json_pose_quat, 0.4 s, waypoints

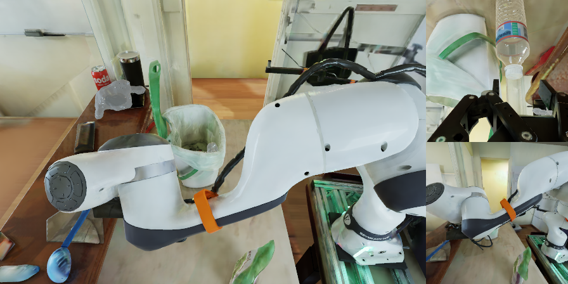R 683 18 231, 6 -70 -71, 100 9 0, 56. Camera 439 406 726, 10 -71 -69, -99 -14 0
{"arm": {"position": [0.683, 0.018, 0.231], "rotation": [0.282, 0.625, 0.681, -0.258], "gripper": 0.056}}

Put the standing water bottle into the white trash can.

{"arm": {"position": [0.684, -0.023, 0.189], "rotation": [0.283, 0.625, 0.680, -0.259], "gripper": 0.052}}
